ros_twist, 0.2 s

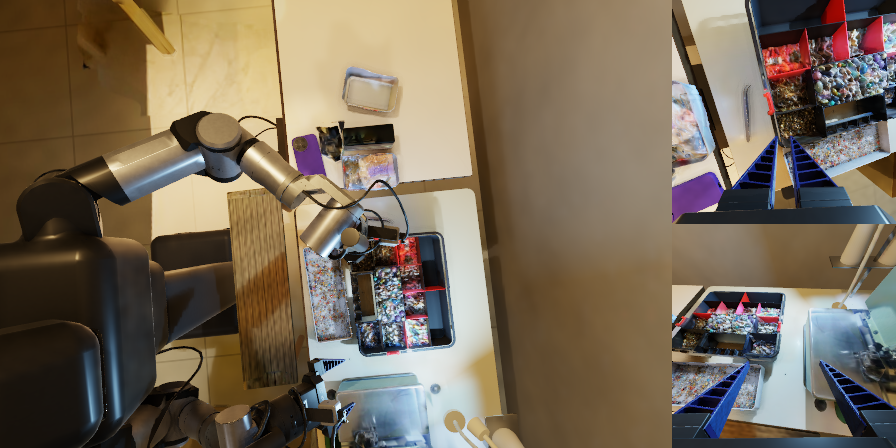R 438 -231 162, 80 10 -59, 11 -99 -1, 103. L 512 102 104, 28 -17 -94, -20 -97 12, 20. Camera 446 110 1039, 0 5 -100, 99 -10 0

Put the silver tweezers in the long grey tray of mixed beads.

right_twist: {linear: {x: 0.000, y: 0.000, z: 0.000}, angular: {x: 0.00, y: 0.00, z: 0.00}}
right_gripper: {position: 0.103}
left_twist: {linear: {x: 0.061, y: 0.188, z: -0.044}, angular: {x: 0.22, y: -0.11, z: -0.05}}
left_gripper: {position: 0.022}
